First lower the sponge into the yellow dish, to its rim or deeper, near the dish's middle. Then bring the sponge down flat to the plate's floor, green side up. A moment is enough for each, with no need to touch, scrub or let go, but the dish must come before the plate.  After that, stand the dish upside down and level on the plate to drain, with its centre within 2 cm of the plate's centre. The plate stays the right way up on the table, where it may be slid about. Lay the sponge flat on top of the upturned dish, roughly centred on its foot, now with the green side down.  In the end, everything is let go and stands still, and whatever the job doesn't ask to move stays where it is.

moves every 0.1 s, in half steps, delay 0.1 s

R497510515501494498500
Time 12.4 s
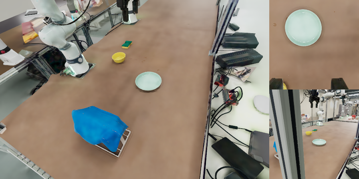C548 R487553400492600505454501411064e384499447

R494520528501488496500
R484542563502476491500
R478558588503466487500
R473572603505464485500
R475574601505464485500
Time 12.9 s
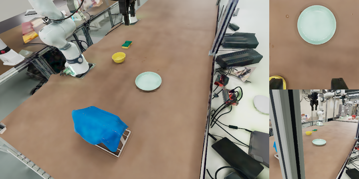C548 R483564418498600507478506403064e373496454

R474572599505466486500
R477572600503468487500
R475570601503470487500
R475570603503472487500
R475570601504474489500
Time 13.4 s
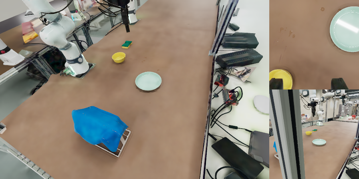C548 R477583445506599511509511401064e356495462

R477570600504476489500
R479570600504474489500
R477570600504474489500
R477568600504476489500
R477568600504474489500
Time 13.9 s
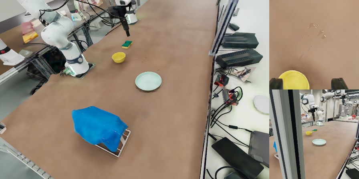C548 R471602472512598517534512407064e349496464

R477570600504474489500
R477570600505474488500
R481570601505474488500
R481570601504474491500
R481570601504474491500
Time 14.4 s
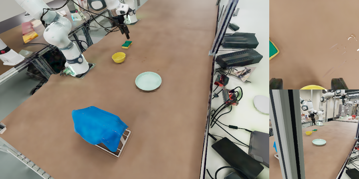C548 R464620499515596523558510419064e353495464

R479570602505472488500
R479570600505468486500
R479572602505466486500
R482568599505466486500
R484566596507464486500
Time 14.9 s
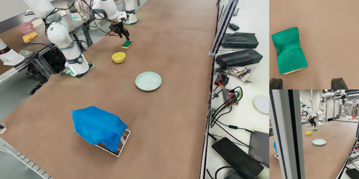C548 R458639525517593532581505442064e370496469

R487554583505470488500
R490544570506476490500
R496528544502484493500
R498516525503490495500
R500504510
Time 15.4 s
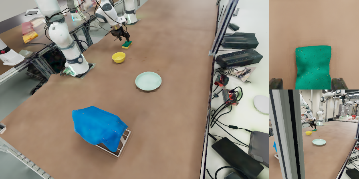C548 R455650540517591538591500460064e385501477

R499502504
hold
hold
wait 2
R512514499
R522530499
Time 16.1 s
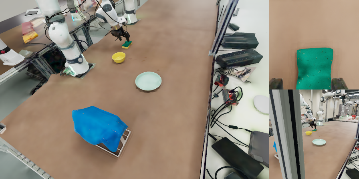C548 R455650541517591539592500460064e388502478

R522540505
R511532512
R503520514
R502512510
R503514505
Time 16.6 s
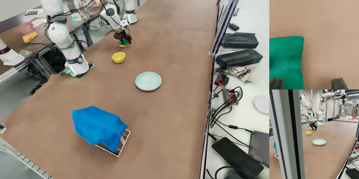C548 R458658543517591539592500460064e396506481

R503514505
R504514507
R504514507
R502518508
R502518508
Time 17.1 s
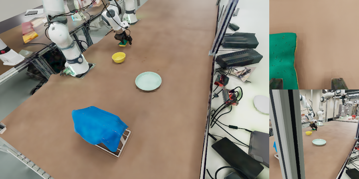C548 R459660544517590539592500460064e398508482

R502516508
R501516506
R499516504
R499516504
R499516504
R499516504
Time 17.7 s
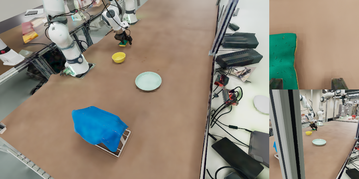C548 R459660544518590539591500460064e399508482

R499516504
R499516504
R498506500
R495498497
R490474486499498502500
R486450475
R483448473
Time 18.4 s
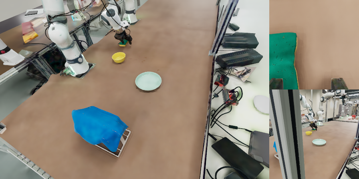C548 R458656541517591539592500460064e396506481

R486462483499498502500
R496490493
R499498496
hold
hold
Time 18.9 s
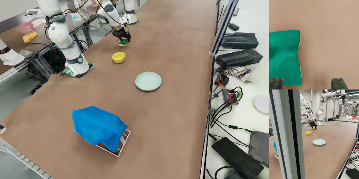C548 R457651539516591538592500461064e387502478

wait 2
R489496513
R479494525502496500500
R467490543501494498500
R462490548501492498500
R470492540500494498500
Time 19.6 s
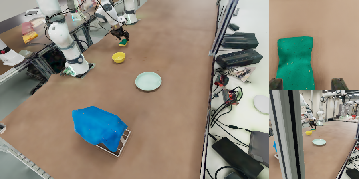C548 R450649547514591540594500466064e386501479

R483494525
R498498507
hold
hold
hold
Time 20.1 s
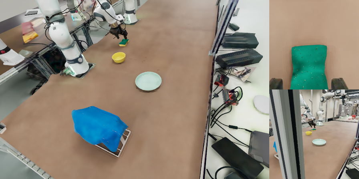C548 R448649550515591540594500466064e386502480

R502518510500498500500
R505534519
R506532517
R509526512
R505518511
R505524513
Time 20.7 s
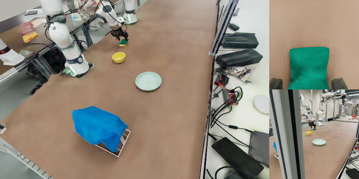C548 R449655554514591540594500467064e392505483

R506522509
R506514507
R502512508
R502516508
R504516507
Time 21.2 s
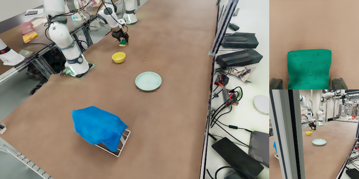C548 R449660555514591540594500467064e397509486

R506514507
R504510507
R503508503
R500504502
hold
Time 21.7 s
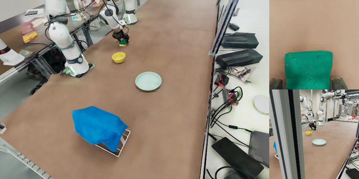C548 R450662556514591540594500467064e400511487

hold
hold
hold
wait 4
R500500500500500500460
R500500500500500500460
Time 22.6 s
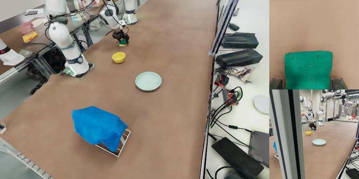C548 R450662557514591540594500467062e400511487

R500500500500500500460
R500500500500500500460
R500500500500500500460
R500500500500500500460
R500500500500500500460
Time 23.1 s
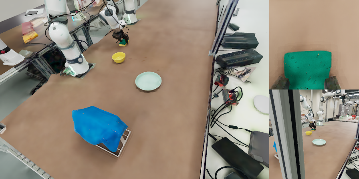C548 R450662557514591540594500467047e400511487

R500500500500500500460
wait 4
R500484500
R500466500
R496440474498492500490
R490452467496490501490
